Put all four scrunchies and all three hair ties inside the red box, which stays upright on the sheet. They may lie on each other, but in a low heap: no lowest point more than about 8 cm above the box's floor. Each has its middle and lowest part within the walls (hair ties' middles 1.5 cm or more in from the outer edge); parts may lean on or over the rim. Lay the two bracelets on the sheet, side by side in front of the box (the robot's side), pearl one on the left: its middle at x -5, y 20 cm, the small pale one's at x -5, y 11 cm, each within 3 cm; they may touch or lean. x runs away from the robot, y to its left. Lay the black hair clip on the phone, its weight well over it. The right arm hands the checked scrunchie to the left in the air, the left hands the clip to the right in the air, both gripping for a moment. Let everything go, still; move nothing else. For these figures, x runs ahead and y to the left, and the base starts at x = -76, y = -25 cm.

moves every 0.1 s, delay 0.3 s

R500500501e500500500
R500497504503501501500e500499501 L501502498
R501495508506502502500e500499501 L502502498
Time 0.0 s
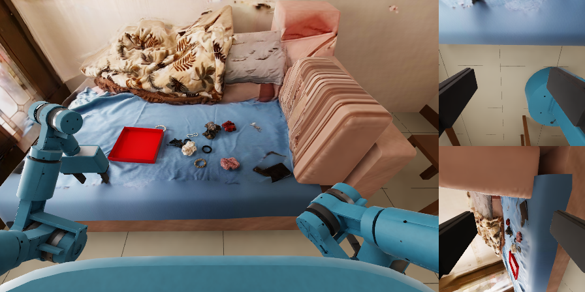C547 R604660317499535594501594465072e558619301 L392658354498600502600502504072e387632297 E500548

R502493511508502503500e500499501 L501501499
R501490514511502504500e500498502
R502488516513504505500e500497503
R503486517515505506500e500496503
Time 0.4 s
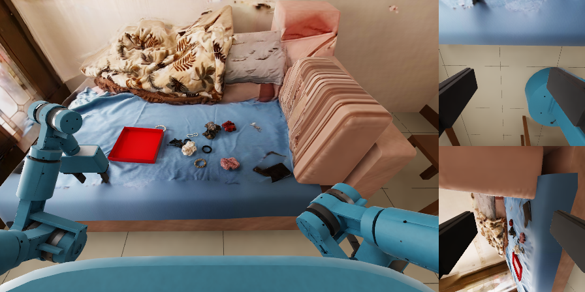C547 R605659319500530595498595470072e558619302 L392658354498600502600502504072e387632298 E500548

R503483518518505508500e500497503
R504481517520505509500e500497503
R505480516521506510500e500496503
R507478514523507511500e500495504
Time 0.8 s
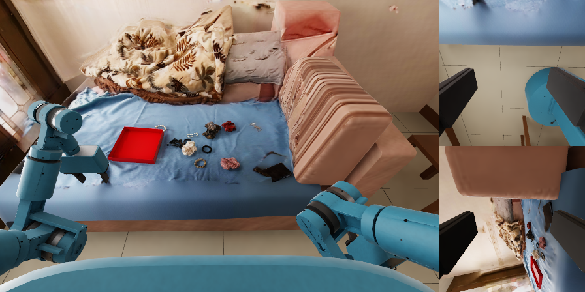C547 R605653326505510599488599491072e558618302 L392658354498600502600502504072e387632298 E500548

R508477511525508512500e500495504
R509477508527508514500e500495504
R509478504528508515500e500495505
R510481500529508516500e500495505
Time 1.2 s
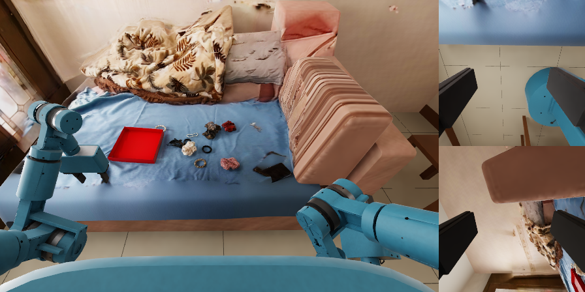C547 R608644332516478596473593526072e558617304 L392658354498600502600502504072e387632298 E500548

R511484496531508517500e500494505
R511488492531509518500e500494505
R509494489532509519500e499493505
R507500488533509520500e499493505
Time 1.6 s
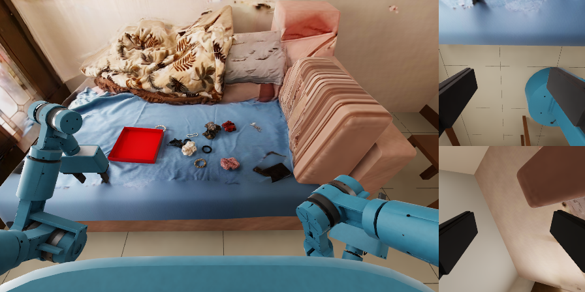C547 R613636333537447576458564565072e558615306 L392658354498600502600502504072e387632298 E500548

R505507487533509520500e500493505
R501513487534510520500e500493505
R496519489534509521500e499493505
R491524492534509522500e499492506
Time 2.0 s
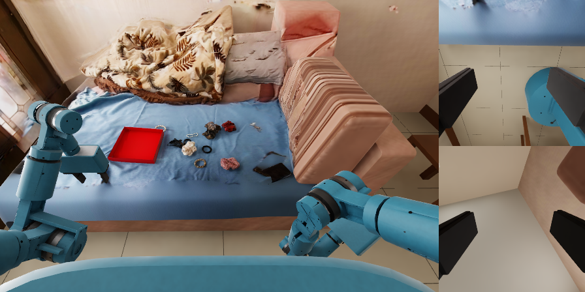C547 R617634327564434538458511590072e558612308 L392658354498600502600502504072e387632298 E500548

R486529495534510522500e500492505
R480532500533510521500e500494505
R473534506532510522500e500494504
R467533512532510523500e499492505
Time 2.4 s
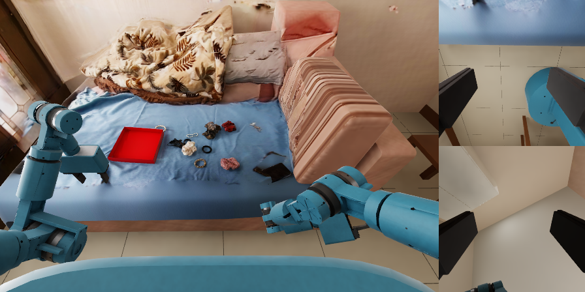C547 R615644322587451495478452585072e558609310 L392658354498600502600502504072e387632298 E500548

R462530518531510522500e500492505
R456527523529510522500e501495504
R452522528528510522500e501495504
R450516532527510522500e500494504
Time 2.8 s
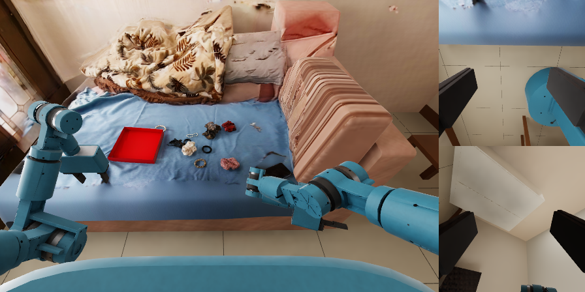C547 R602659324594494466513416552072e558606312 L392658354498600502600502504072e387632298 E500548

R448510532524510522500e501493504
R446503534523509521500e501493504
R447496534521508520500e502493504
R448490533520507520500e503496504
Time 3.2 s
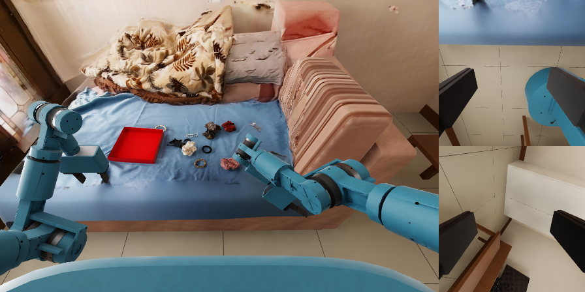C547 R581668336582541459548413510072e557604313 L392658354498600502600502504072e387632298 E500548

R451485532518506519500e503497503
R455482529516505517500e501495503
R458479525514505516500e500496503
R463478522512504515500e500496502
